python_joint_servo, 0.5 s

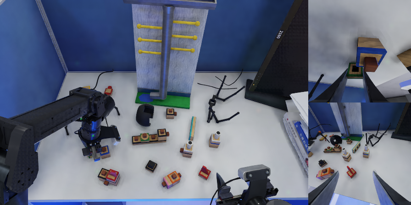R joints 31 5 3 -15 19 12, 224 -232 112, 92 21 -34, 18 -98 -12, 75. L joints -22 123 93 -70 -13 47, 357 213 28, -9 24 -97, -93 -36 -1, 31. Camera -2 2 703, 65 -3 -76, -3 -100 1
right.servo_j([0.541, 0.089, 0.052, -0.266, 0.335, 0.210])
right.gripper.move(0.075)
left.servo_j([-0.389, 2.150, 1.631, -1.218, -0.235, 0.813])
left.gripper.move(0.031)

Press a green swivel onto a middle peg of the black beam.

right.servo_j([0.548, 0.485, 0.105, 0.164, 0.256, 0.405])
right.gripper.move(0.058)
left.servo_j([-0.418, 2.121, 1.816, -1.376, -0.151, 0.631])
left.gripper.move(0.000)
